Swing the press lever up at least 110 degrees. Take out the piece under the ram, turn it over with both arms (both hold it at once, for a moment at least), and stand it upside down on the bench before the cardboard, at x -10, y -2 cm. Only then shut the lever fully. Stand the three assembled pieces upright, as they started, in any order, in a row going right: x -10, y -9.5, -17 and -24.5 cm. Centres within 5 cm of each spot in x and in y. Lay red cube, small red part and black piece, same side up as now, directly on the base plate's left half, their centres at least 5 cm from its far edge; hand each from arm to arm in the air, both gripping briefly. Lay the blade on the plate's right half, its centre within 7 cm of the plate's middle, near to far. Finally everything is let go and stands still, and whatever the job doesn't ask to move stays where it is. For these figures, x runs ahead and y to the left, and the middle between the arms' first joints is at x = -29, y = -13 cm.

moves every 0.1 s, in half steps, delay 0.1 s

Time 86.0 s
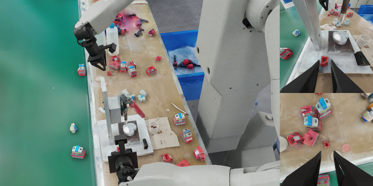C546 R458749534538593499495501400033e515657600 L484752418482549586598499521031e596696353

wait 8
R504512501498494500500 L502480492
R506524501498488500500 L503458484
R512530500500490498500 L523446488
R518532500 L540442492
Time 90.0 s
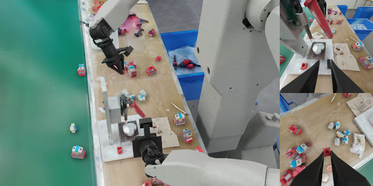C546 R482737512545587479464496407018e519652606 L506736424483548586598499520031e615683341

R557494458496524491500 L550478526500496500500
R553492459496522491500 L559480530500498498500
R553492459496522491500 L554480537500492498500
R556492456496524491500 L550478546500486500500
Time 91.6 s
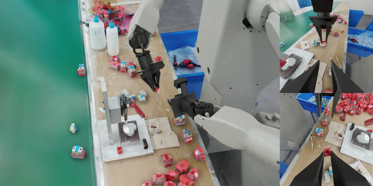C546 R519730478537574444416500445018e529661609 L532722460457547577586497550031e640684350

R519498485 L491500513
R513500486 L492504511
R511500486e505516493 L488506508
R513500484500502500500e505518493 L486506509
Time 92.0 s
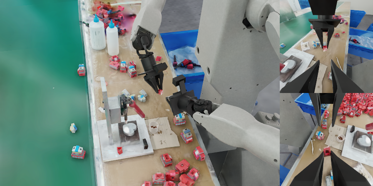C546 R521729475536573443415501447018e529663608 L531723463455547576586498551031e640687353

R517502485 L488504508
R519504487 L488506508
R513502488 L488506508
R510502492 L491504504
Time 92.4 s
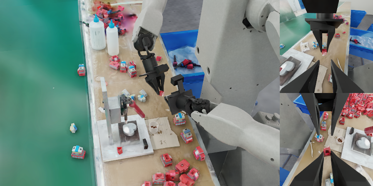C546 R523729472535573442415500448018e529665607 L530724465455547576586498551031e639689355

R509502498 L492500500
R506502499 L496500499
R506504501 L496500497
R506504501 L496500497
R506504501
R504502501
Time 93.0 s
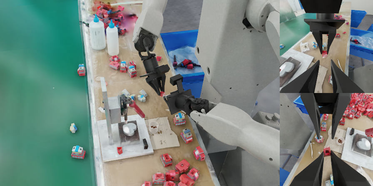C546 R524729471536573442415501448018e529666606 L529724465455547576586498552031e638690356

hold
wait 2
L492502509
L489504516
L486502520
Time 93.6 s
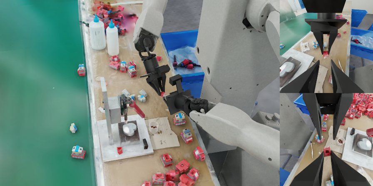C546 R524729471536573442415501448018e529666606 L528725465455547576586499552031e638691356

L489500516
L491502513500498502500
L491504513
L493506515
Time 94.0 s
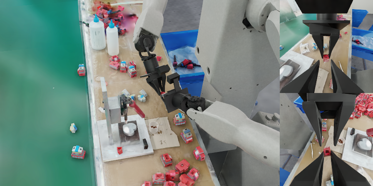C546 R524729471536573442415501448018e529666606 L526725468454547576585499552031e636694359

L491504513
L495500507500500500494
L499498504500500500494
L500500500500500500489
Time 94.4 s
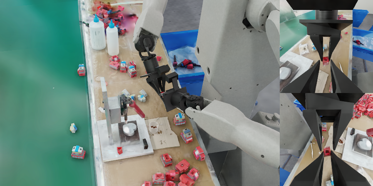C546 R524729471536573442415501448018e529666606 L525726470454547575585499552027e635696361

L500498502500500500489
L500500502500500500489
L500498500502500500492
L500498500502500500495
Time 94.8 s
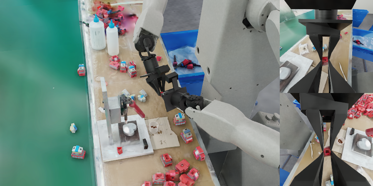C546 R524729471535573442414500448018e529666606 L525726470454547575585499552016e635696361

L500500500500500500495
L502500502500500500504
hold
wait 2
R500500500500500500516
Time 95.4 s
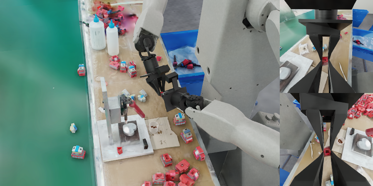C546 R524729471535573442414500448018e529666606 L525726470454547575585499552016e635696361

R500500500500500500516
R500500500500500500511
hold
hold
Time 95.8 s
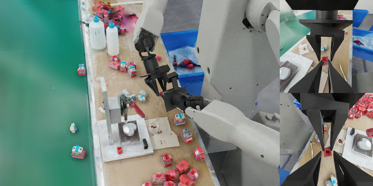C546 R524729471536573442415501448033e529666607 L525726470454547575585499552016e635696361

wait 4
R491484513 L508492481
R486468528 L517482465
R508488530504490503500 L510492441
R527516530507480505500 L494510427
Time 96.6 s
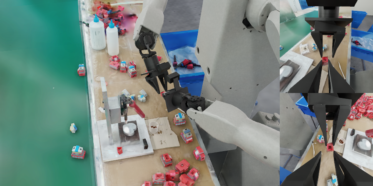C546 R525727474537573443415501447033e530664608 L526724467454546576585499552016e636693358

R546530517505476507500 L486518426
R551532508505476505494 L486520428
R552534504505476505494 L487520430
R553536500503474505494 L484522428
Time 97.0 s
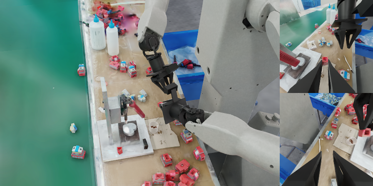C546 R533733479542578453425501434029e530664608 L523725452453546576585500553016e637685350

R533520498502484502500 L491516453
R523528498502488502500 L488516455
R520548500503488505500 L482516446500504498500
R530562502503486505500e510538480 L478518435
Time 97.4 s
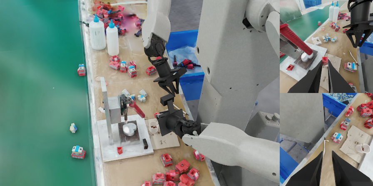C546 R540739479545580460433500425024e529667606 L520728442454546576585499552016e635681345

R527538497502490500500e513530486 L480518445e496488489
R519526498 L474514456498506502500e483502495
R500526498 L467518459500514500500
R494530497 L453526446498514500500
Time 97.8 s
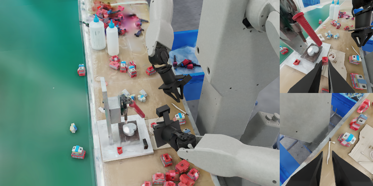C546 R545747480547581465438502422024e531672603 L516731432459547578588498548016e633679343

R496520497 L459514457498508502500
R503508496 L457508471499510504500
L472504488500512502500
L461514482500514502500
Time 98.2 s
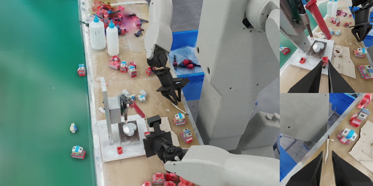C546 R543751480546581464437501422024e531673602 L509735424466548581592499540016e626681342

L469510484500512502500
L452510474498510502500
L455526479498516502500
L451536482500518502500
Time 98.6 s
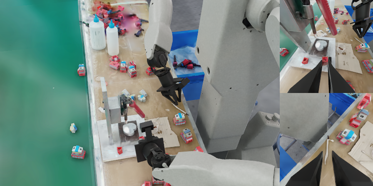C546 R543751479546581464438501422024e531673602 L504739421475549584595498530016e618685344

L452534486500514502500
Re510504502 L463522493500510502500
Re510506502 L478520498
L491522502
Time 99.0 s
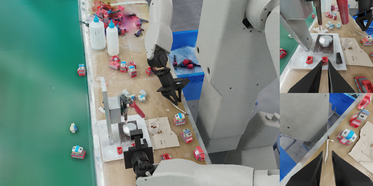C546 R544751479546581464438501422024e531674602 L497746419482549585598499521016e609690347

L499524504
R496498499 L499520506
L499516504
L500510502
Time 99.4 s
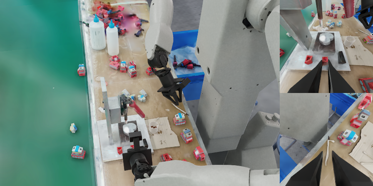C546 R544751479547581464438501422024e532674602 L496750420482549585598499521016e608692349

L500510500
L500512500
L500516500
L500514500
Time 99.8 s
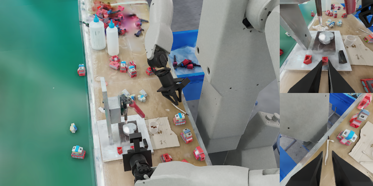C546 R544751479547581464438501422024e532674602 L496751420482548586598500521016e607693350

L502514498
L502512498
L503510496498500498514
L503512496498500498514
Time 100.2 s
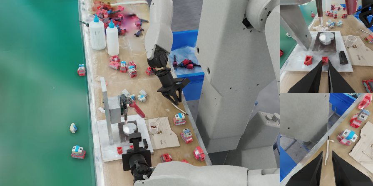C546 R544751479547581464438501422024e532674602 L496751420482547586598500521017e607693350

L502508498498500500510
L500496502
L498496502
L498496500
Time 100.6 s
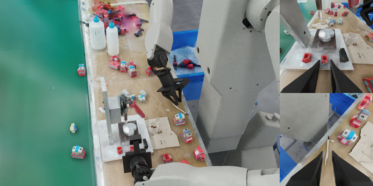C546 R544751479547581464438501422024e532674602 L496753419482549585598499521029e607693350

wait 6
R502520500 L501486494
R502538500498498500500 L502470488
R502542500 L507452475
R506532499 L510444461
R504520499 L512456468
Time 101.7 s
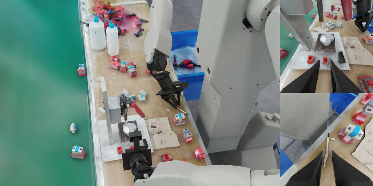C546 R543757480547581464438501421024e532676601 L496746417481548586598500521029e608690348

R502510498500500500494 L516470471
R504504499500500500494 L518478471
R502504498500500500489 L521484476
R500504498500502502490 L516486479
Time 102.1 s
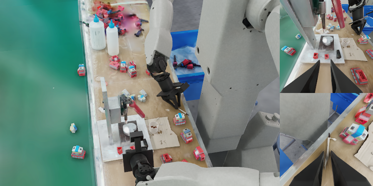C546 R544758480547581464439501421017e533677601 L498739411481549585598501521029e611685342

R500504498500502502493 L514488482
R500502498500502502495 L507490485
R500502498500502502495 L508492489
R500504500500502500495 L510494490
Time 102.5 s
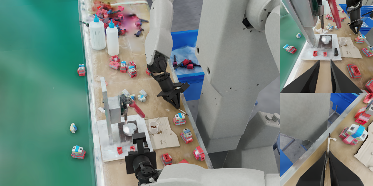C546 R544758479547581464439500421008e533677601 L499736408481549585598500521029e612682340

R500504500500502500504 L510492490
L509492487
L508492489
L505496495
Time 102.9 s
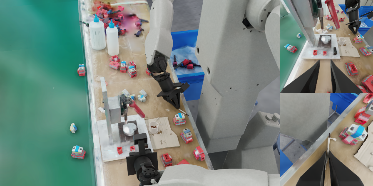C546 R544758479547581464439500421008e533677601 L500735406481549585598500521029e613680339

L505500497
hold
hold
hold
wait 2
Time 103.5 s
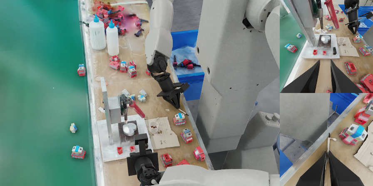C546 R544758479547581464438500421008e533677601 L501735406482549585598500521029e614679338

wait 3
R500480500
R500458502
R490430500500506500500
R479416502500514500500
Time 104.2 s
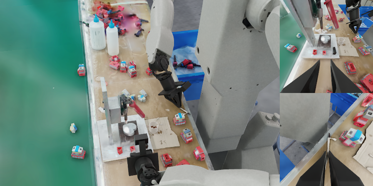C546 R546754479547580463437501422008e533676602 L501735406482549585598500521029e614679338

R456438497499526504500
R453470499502536502500
R457490500502538498500
R467494502503536496500
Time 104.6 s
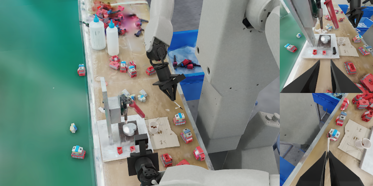C546 R536743477536581454422499437008e534671606 L501735406482549585598500521029e614679338

R467494500502536498500
R464492499500536500500e532506514
R464492499500536498500e532508512
R471498501501538496500
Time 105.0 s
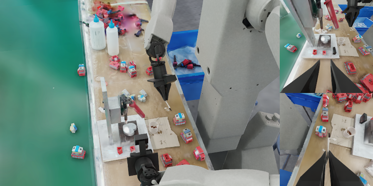C546 R527742476522581446408499461008e539671609 L501735406482549585598500521029e614679338

R476498497501536496500
R474496497499536496500
R467492493499536496500
R469494492499536496500
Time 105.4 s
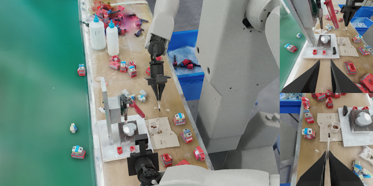C546 R520742476507581442401500488008e544674610 L501735406482549585598500521029e614679338

R472494486497536495500
R477494481495534493500
R478496479496534491500
R475496481495534493500
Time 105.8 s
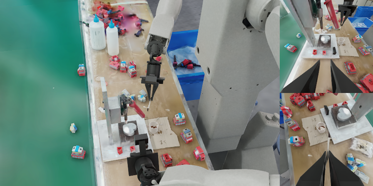C546 R512741475492580441401502516008e549679608 L501735406482549585598500521029e614679338

R476496477493534493500
R478498477494536491500
R478500475492536488500e518538471
R481498472490534488500e512536470
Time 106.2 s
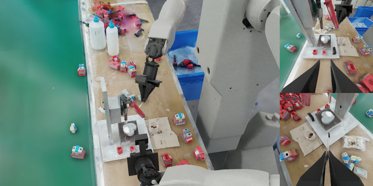C546 R505741472479580443410506543008e555687603 L501735406482549585598500521029e614679338

R471494472490534490500
R459488472489536494500
R474494466487534491500e517542456
R482500468490534490500e512538458
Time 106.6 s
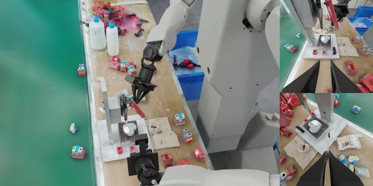C546 R497740469468578447425513565008e560695596 L501735406482549585598500521029e614679338

R471494472489536492500
R463488470489536494500
R470494468487536491500e518544440
R472498464488536489500e517542436
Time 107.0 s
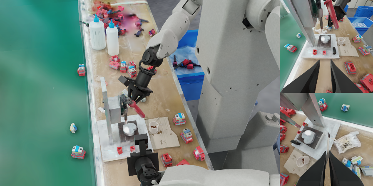C546 R491741465459578453445520581008e563703586 L501735406482549585598500521029e614679338

R474506466491528492500
R478510465491518496500
R483512470493512497500
R485510481494510497500
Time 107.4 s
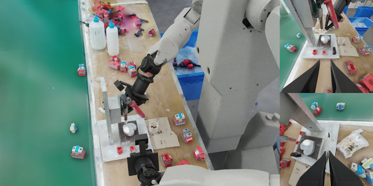C546 R488744460455578457461526588008e566710576 L501735406482549585598500521029e614679338

R489506486496506499500
R492504486e512512480
R494506487e514510480
R497508485
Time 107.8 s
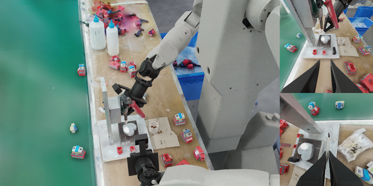C546 R486746458454578458465527590008e567712572 L501735406482549585598500521029e614679338

R497506485
R494504489
R496498491
R495494493
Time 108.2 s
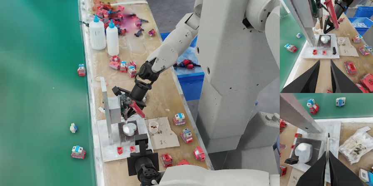C546 R486749457455579459465527590008e569713570 L501735406482549585598500521029e614679338

R493490495
R493490493
R495490493e505504495
R495490493
R497494495
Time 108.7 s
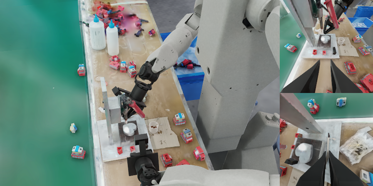C546 R486749456454578458465528590008e569713570 L501735406482549585598500521029e614679338

hold
hold
hold
hold
hold
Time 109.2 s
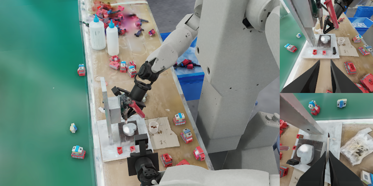C546 R485748456454578457465528589008e569713569 L501735406482549585598500521029e614679338

hold
R501510494
R502516490
R502516488500498502500
R502510488
R502508492e511506488
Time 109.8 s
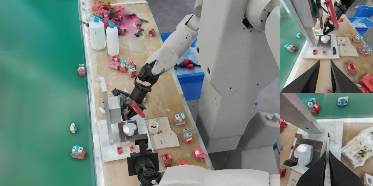C546 R486751455454578457464528589008e569714568 L501735406482549585598500521029e614679338

R497510495e513508486
R502512492
R505510493
R505504497
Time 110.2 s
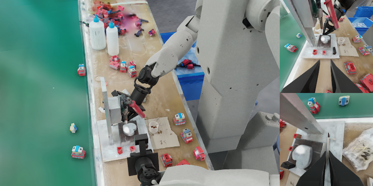C546 R485752454453577457464528589008e570714567 L501735406482549585598500521029e614679338

R500500500498500498514
R499500504500500498508
hold
hold
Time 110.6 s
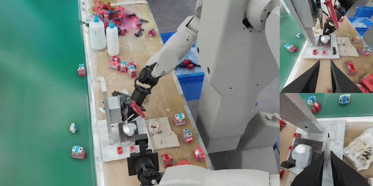C546 R485753454454578457464528589016e570714567 L501735406482549585598500521029e614679338

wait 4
R496488501498500502500
R493476505
R481486513499500504495
R472502519498500508495
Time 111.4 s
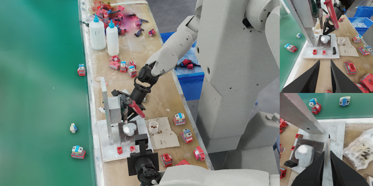C546 R485750454454577456463529588014e570714567 L501735406482549585598500521029e614679338

R478520516499500506493
R487524514502502502494
R494514499500502502495e508506489
R498506487e510508482
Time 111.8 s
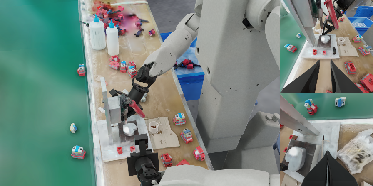C546 R482754457452576456463528588000e570713569 L501735406482549585598500521029e614679338

R504502480
R506502481
R502500488500500500504
R501500494
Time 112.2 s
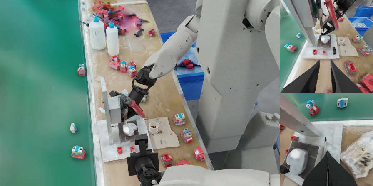C546 R482754455451575455463529588000e571714567 L501735406482549585598500521029e614679338

R499490504
R498478510
R502460521
R502446529
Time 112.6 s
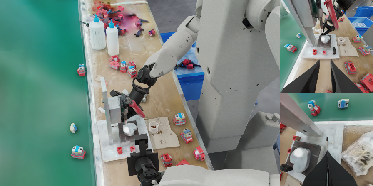C546 R482751455452575455463529588000e571714567 L501735406482549585598500521029e614679338

R505456527
R507470518
R506486509
R505498505
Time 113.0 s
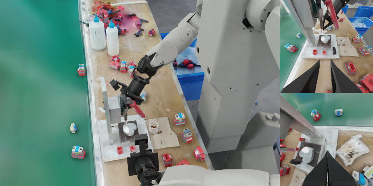C546 R483743459451575455463529588000e571713571 L501735406482549585598500521029e614679338

hold
hold
hold
R500492520
R503482537
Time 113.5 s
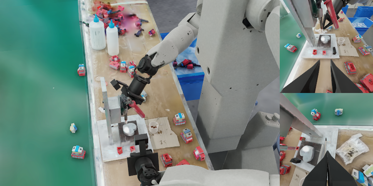C546 R483743459452575455463529588000e572712572 L501735406482549585598500521029e614679338

R505474560
R507474569504500501500
R511478569
R515486568506498501500
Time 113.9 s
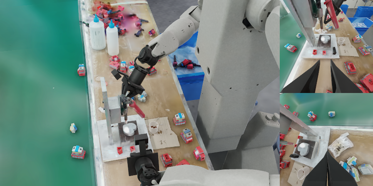C546 R484737471451575456463528589000e574708581 L501735406482549585598500521029e614679338

R516494572507498503500
R518500577509498504500
R513502549506500501500
R511500547506500501500
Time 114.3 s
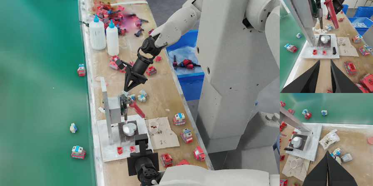C546 R486736485450577460462522590000e577700594 L501735406482549585598500521029e614679338

R512494555506500503500e505450558
R516496574507498503500e508432575
R508500554507498503500
R511500549506500503540
